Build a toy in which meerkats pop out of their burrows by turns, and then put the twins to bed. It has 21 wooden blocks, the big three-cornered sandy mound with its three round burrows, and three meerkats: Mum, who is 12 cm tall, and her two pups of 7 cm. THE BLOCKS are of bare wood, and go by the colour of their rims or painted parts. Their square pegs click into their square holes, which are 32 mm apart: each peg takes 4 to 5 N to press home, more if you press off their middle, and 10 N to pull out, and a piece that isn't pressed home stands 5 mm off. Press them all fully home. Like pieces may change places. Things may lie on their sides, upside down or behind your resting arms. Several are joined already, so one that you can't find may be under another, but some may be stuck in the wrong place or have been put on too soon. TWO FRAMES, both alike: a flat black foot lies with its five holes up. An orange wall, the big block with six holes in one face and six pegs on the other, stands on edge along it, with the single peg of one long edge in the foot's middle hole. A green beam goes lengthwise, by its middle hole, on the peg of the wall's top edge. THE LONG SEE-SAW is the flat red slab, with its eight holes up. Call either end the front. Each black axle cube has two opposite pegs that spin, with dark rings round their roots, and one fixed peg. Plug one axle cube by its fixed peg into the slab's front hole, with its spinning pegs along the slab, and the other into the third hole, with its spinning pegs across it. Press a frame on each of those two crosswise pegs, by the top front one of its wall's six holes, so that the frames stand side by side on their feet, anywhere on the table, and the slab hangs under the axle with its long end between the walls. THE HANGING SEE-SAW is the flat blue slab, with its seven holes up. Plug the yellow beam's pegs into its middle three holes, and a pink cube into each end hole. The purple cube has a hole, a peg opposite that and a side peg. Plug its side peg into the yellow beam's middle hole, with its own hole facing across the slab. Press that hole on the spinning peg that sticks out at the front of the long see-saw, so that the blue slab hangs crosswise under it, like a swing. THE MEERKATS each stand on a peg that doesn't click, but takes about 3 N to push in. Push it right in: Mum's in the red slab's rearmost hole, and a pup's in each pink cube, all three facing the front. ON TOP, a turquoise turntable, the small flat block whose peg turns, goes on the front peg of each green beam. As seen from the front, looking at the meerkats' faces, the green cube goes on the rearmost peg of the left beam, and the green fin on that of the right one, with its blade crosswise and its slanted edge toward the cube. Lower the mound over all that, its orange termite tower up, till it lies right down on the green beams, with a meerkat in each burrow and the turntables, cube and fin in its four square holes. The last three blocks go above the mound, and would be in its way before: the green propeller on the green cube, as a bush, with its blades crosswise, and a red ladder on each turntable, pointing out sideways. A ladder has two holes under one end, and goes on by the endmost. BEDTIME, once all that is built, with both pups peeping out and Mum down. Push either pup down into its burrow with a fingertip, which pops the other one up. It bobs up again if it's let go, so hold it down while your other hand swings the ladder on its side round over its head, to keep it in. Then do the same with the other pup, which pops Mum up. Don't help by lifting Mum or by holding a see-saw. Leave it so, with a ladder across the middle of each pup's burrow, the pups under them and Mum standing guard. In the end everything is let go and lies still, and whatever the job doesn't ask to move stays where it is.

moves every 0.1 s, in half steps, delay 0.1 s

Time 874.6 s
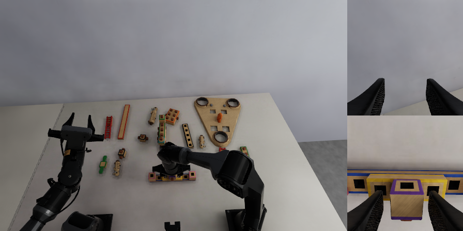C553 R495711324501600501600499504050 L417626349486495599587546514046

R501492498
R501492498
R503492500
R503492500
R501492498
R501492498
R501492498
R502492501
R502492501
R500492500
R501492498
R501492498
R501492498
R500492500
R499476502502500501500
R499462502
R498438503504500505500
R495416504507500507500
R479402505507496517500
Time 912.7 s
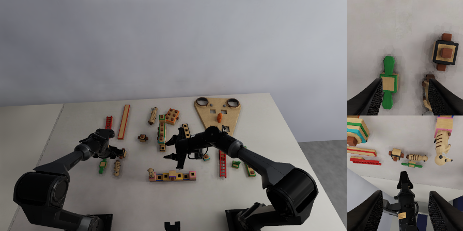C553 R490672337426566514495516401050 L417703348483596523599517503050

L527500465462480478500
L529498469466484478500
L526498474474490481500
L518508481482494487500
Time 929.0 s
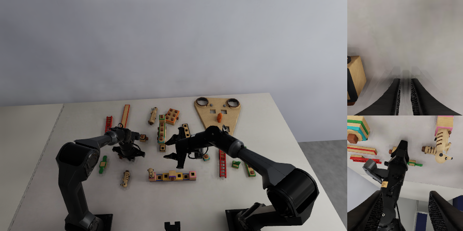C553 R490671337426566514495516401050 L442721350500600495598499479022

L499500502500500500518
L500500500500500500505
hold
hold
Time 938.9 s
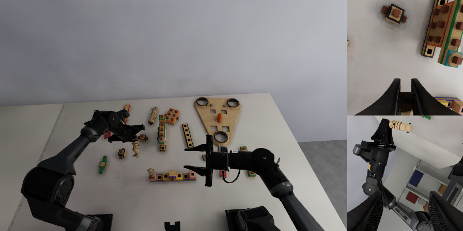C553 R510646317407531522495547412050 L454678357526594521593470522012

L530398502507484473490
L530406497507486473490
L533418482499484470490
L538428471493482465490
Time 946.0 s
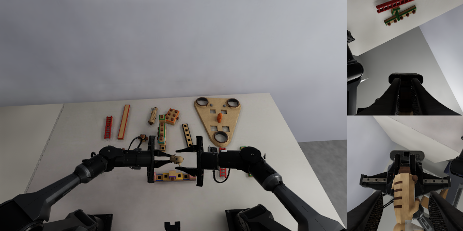C553 R502649317405528516498546411050 L497660322590540518502456590012

R484506506
R482506504
R487504505
R492502504
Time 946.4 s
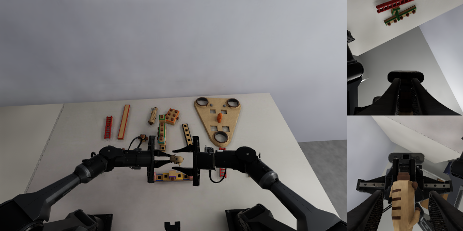C553 R499651318405528516498545411050 L497660322590540518502456590012

R498500503
hold
hold
R499500502500500500460
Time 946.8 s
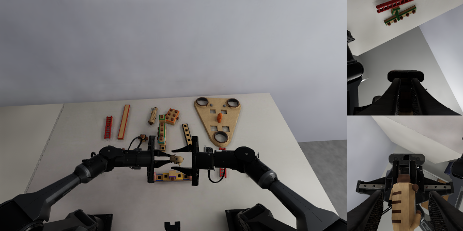C553 R498651318405528516498545411050 L497660322590540518502456590012

R499500502500500500460
R499498502500500500465
R497500500500498500469
R497500500500498500469
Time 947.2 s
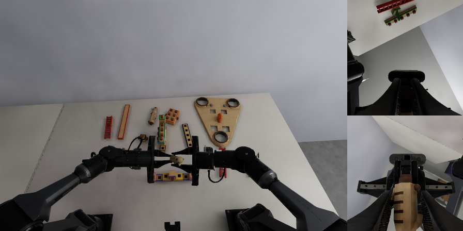C553 R499651318405528517498545411032 L497660322590540518502456590012

R498500499500498500469
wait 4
L500500500500498500517
L500500500500500500517
L500500500500500500512
R500496497
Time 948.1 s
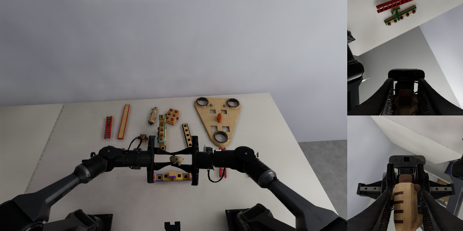C553 R498651319406529516498545411032 L497659322590540518502455589027

R500496497
hold
hold
hold
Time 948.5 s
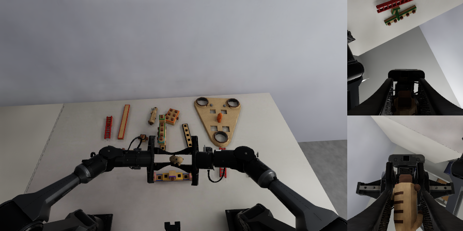C553 R498651318405528516498545411032 L497659322590540518502455589027

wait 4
L491498499
L482494497
L470488493
L461486489
R504518508497502493490 L450472491500500503500
R508536516492502487490 L440462494502498504500
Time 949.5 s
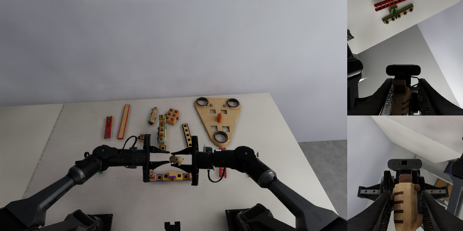C553 R498651318405528516499545411032 L493656322590539519501455589027

R508536516491502489490 L451468497
R514550522486504485490 L458456504508496506500
R519562526483506483490 L457446511511492508500
R521566525482506480490 L457442516511490508500
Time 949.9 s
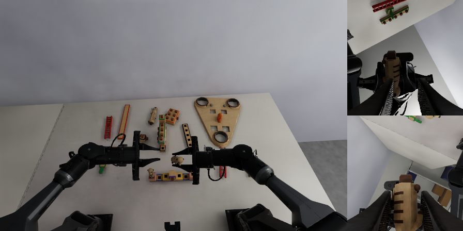C553 R499657321408536515501541409032 L485649323589540522500452588027

R527574524479506478490 L461450514509490509500
R532580523476506475490 L465458512506490509500
R532574521476506478490 L471468509506492509500
R534574517476504478490 L490492507500498510500
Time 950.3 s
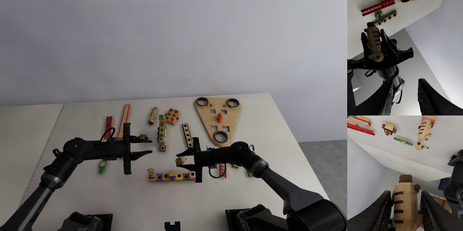C553 R503667324412546513504533406032 L479640325586541529497448585027

R538576512475504477490 L505514506493504513500
R535568510478504479490 L511524505491504513500
R540570506475506480490 L523540509484508518500
R545574505474506479490 L532552511481512523500
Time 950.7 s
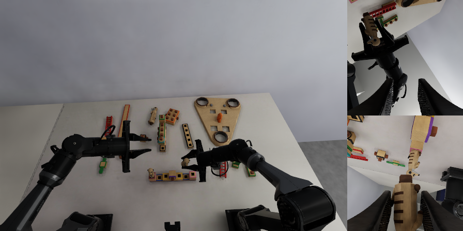C553 R509680327420559507505519402032 L479639326584547528501448586027

R540566502477504481490 L532552511481510523500
R541568498476504482490 L536560508483510527500
R543572494474504481490 L541566508482512532500
R536562494477504484490 L536558508485510528500
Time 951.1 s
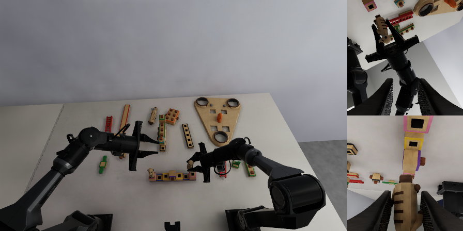C553 R514689328426567502505509401032 L484645326580558518511456589027

R525552493485502489490 L537564507486510529500
R513546495492502494490 L544570504487510532500
R510540497495504496490 L539564504489510529500
R508528499497506498490 L540568502491508530500
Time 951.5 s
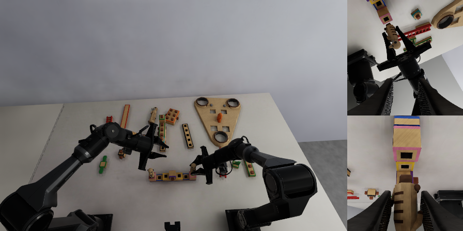C553 R518698327430571495506499400032 L492656327569572507525468591027

R506518502497506498490 L542572500494508533500
R506512502497506498490 L543572499494508533500
R506512502497506498490 L541572498497508532500
R506510502 L538566498499506529500
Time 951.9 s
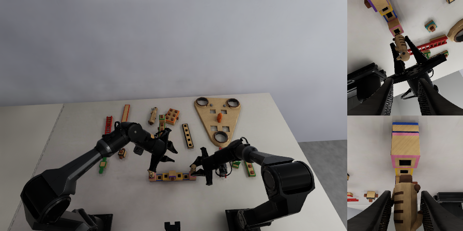C553 R518700326430571495506499400032 L500666327556583500535476591027

R506510502 L534558497501506526500
R506510502 L528550498502504521500
R506510502 L517538500501504516500
R506510502 L514532501501502513500
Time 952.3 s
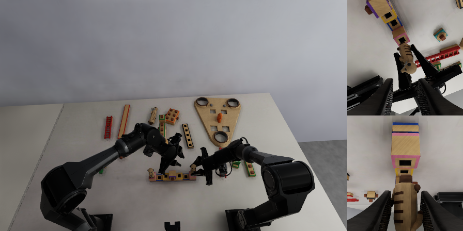C553 R518700327430571495506498400032 L506674326545589499541480589027

R504508501 L513528499502502511500
R503506500 L513528499502502511500
L510526500502502511500
L509526501501502508500
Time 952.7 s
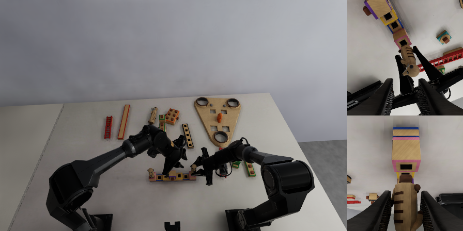C553 R519701327430572496504498400032 L508677325542591499542481589027

L507524500501502508500
L508524499501502508500
L506520499501502508500
L503516502501500506500
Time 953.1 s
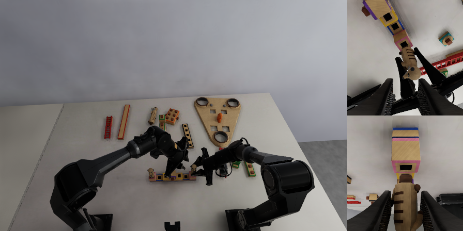C553 R519701327430572496504498400032 L510679325538592499544482588027

L500514503
L498512503
L499512502
L497512500
L497512500
L499512502
L496512502
L496512502
L496512502
L496512502
L496512502
L499510502
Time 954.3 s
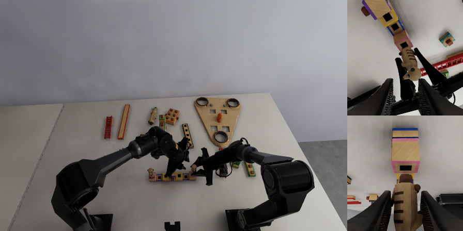C553 R519701327430572496504498400032 L510680325538593500544483588027

L499508502
L500506500
hold
hold
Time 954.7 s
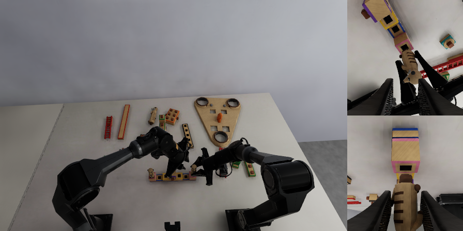C553 R519701327430572496504497400032 L510681325537593499545483588027

R500504500
R498508499
R498510499499498502490
R500510500
R500506500
hold
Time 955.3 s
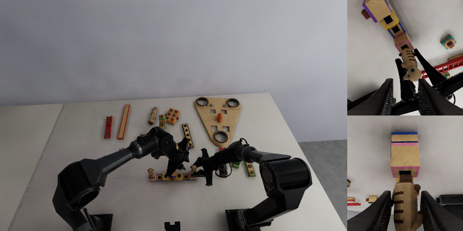C553 R519703327430571495504497400032 L510681325536593499545483588027

hold
hold
R498504499
R500506497
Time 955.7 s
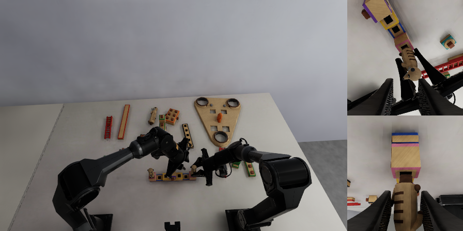C553 R519703327430571495504497400032 L510681325536593499545483588027

R498508499
R498508499
R498508499
R497508498
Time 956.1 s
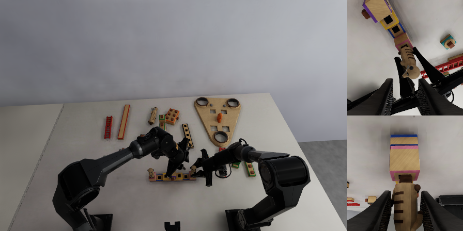C553 R519704327430571495504497400032 L510681325536593499545483588027

R501512498502498497490
R506516499504498495490
R511518498503498492490
R510516500503498492490
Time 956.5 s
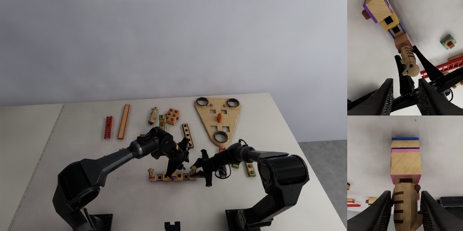C553 R519705327430571495504497400032 L510681325536593499545483588027

R506510499502498494490
R501504498501500498490
R501504498
R503506500
R503506500
R501506498
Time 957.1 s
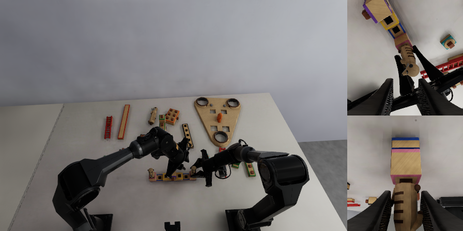C553 R519705327430571496504498400032 L510681325536593499545483588027

R501506498
R501506498
R503506500
R503506500
R503506500
R503506500
R503506500
R503504500
R503504500
R506510499501500496490
R508516499502500494490
R516526499503500490490
R520534500503500485490
R518528498502498487490
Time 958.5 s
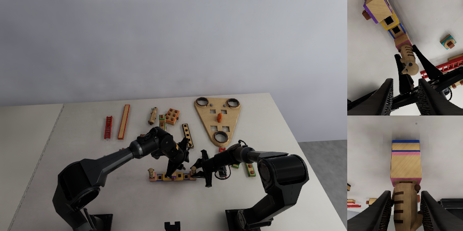C553 R519706327430572496504499400032 L510681325536593499545483588027

R518528498501498488490
R522532501502500487490
R522532501502500487490
R520530500502498487490
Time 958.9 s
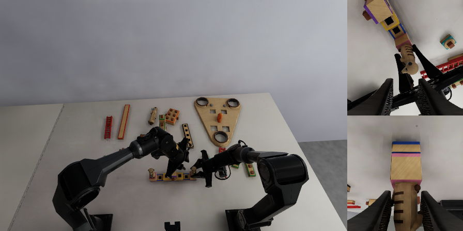C553 R519707327431572497504499400032 L510681325536593499545483588027

R509514501499500494490
R496500499499502502490
hold
R500504497
R501504498
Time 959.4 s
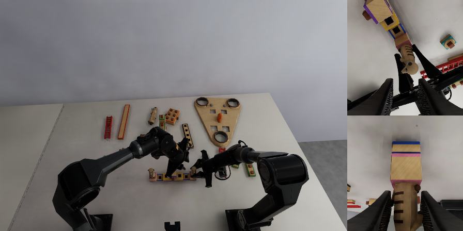C553 R519707327430572497504499400032 L510681325536593499545483588027

R501504498
R501504498
R501504498
R501504498
R501504498
R501504498
R501504498
R501504498
hold
R501504498
R501504498498500499520
R501504498498500499520
R501502498498500499516
R495492496
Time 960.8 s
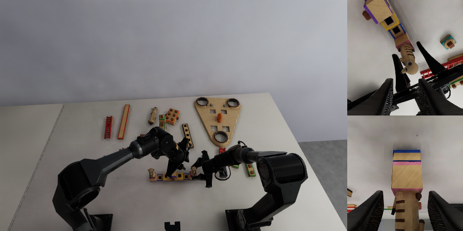C553 R520709327432574498502499400049 L510681325536593499545483588027

R494488498
R494488498
R494488498
R494488498
R494488498
R494488498
R494488498
R494490501
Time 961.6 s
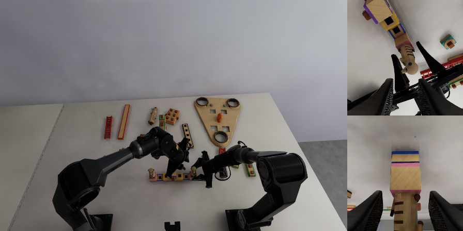C553 R520709327432574497502498400050 L510681325536593499545483588027

R494490501
R494490501
R494490501
R494490501
R494490501
R496492502
R498494503
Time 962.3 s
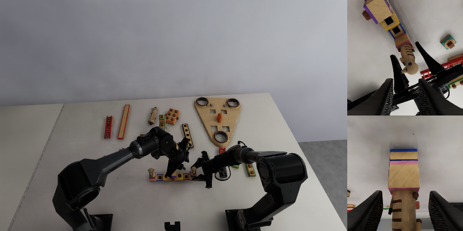C553 R520708326432573497503498400050 L510681325536593499545483588027

R498496503
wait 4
R506488502500500503500 L492496524508504499505
R509480501 L486492547516508499505
R519472501 L477486570526510499510
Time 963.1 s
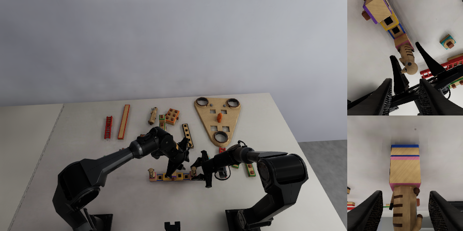C553 R519707327431573497503499400050 L510681325536593500545483588030

R525472503 L471480585531512498508
R528474503 L474478585530512497500
R528472505502502501500 L472472583531512498509
R527468507 L469470584533512499509
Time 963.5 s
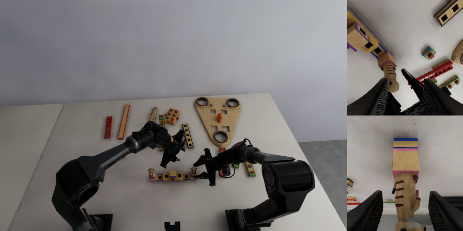C553 R523702327430572497504499400050 L505680338537592510550471581042

R527466510 L467470584532512501500
R525462513504502498500 L463468586533512502500
R524460515507502497500 L459464584535512503500
R522460514510502497500 L458466583534512505500
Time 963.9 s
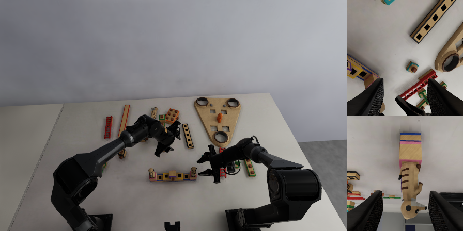C553 R527696329430572499503501400050 L499678350537590522555460573048

R523452516511502495500 L456464582533512506500
R524444518515504493500 L452460581534512507500
R525438520515506493500 L451462578533512509500
R524444515513506492500 L448466576533512509500
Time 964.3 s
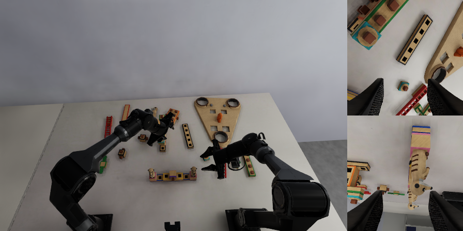C553 R530687331432573505503509400050 L492674362535587534561451562048

R523452512510506493500 L447468578533512512500
R520460510509506494500 L447472573532510511500
R515476506505504496500 L445482574532510513500
R509490504 L444492575531512515500
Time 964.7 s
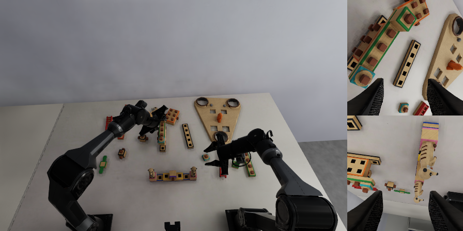C553 R533679333435575511501515401050 L483671373532583545568446550048

R505498504 L445500569528512515500
R504500505 L443518565527512517500
R504498505 L443528562527510517500
R504500505 L444532561526510519500
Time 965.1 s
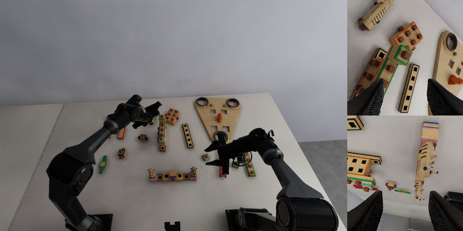C553 R533678333435575511501515401050 L474673384529578555575445538048

R504500505 L442538557526510519500
R504500505 L443542552525510520500
R504500505 L442546550525510520500
R504500505 L441546544525510520500
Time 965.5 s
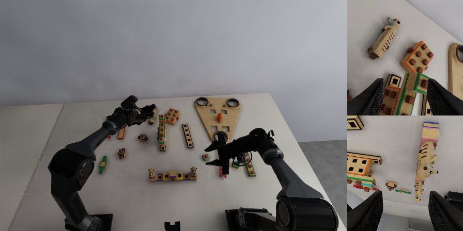C553 R533678333435575511501516401050 L466680391525574562581449529048

R505500504 L438546539524510522500
R503500502 L436544538524508522500
L432544533524508522500
L430544529524508525500
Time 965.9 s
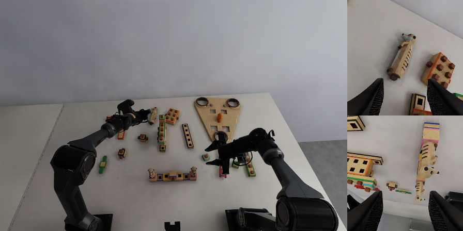C553 R533678333435575512500516401050 L455691398520569570588457518048

L431540524522508524500
L430538519521506525500
L426536514522506528500
L430532511522506528500
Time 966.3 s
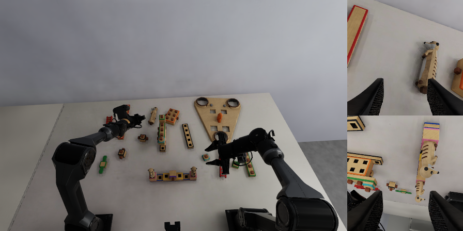C553 R533678333435575512500516401050 L445698400515565575594466510048

L427532506520504527500
L426532501522504528500
L432526498519502526500
L440520498517502524500
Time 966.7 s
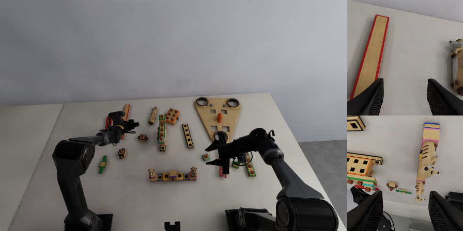C553 R533678333435575512500516401050 L433707400508558581598482504048

L447514499515502523500
L454512499512502521500
L460510498510502517500
L467506498509500514500
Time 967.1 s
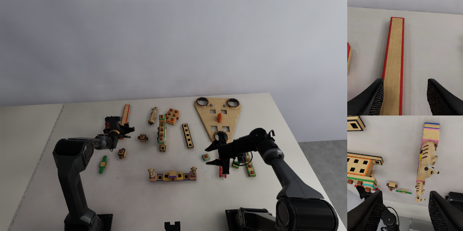C553 R533678333435575512500516401050 L426710399503554584600493501048

L475504507509500509500
L485502514505500506500
L490502517
L492498521
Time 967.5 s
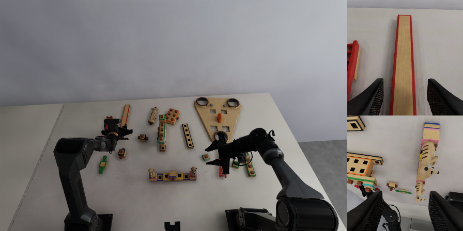C553 R533678333435575512500516401050 L422713398501552585600498500048

L492496524506500502500
L492496521
L493494517
L492488514
